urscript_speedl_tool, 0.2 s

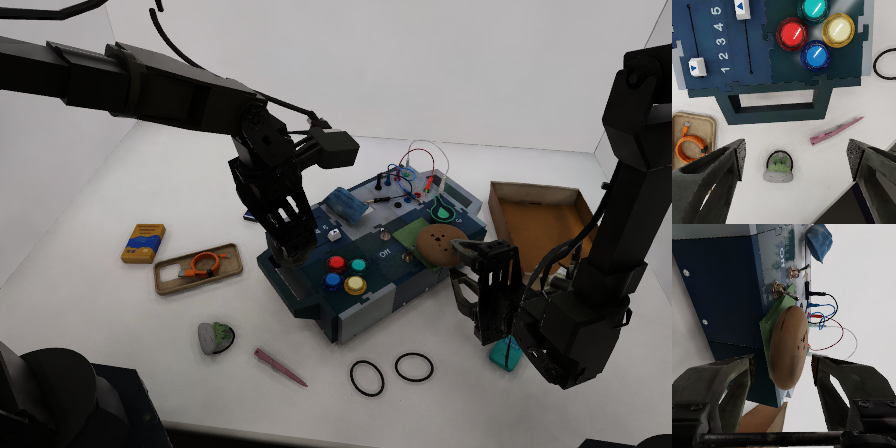R 180 482 388, -32 32 89, -11 -95 30, 48. L -68 396 351, 11 99 12, 47 5 -88, 70. Camera 586, 0 72 69, 100 0 0

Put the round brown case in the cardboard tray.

speedl(in_tool([-0.001, 0.001, 0.002, 0.00, 0.00, 0.00]), a=5) # right
rq_move(82) # right
speedl(in_tool([0.000, 0.000, 0.000, 0.00, 0.00, 0.00]), a=5) # left
rq_move(2) # left
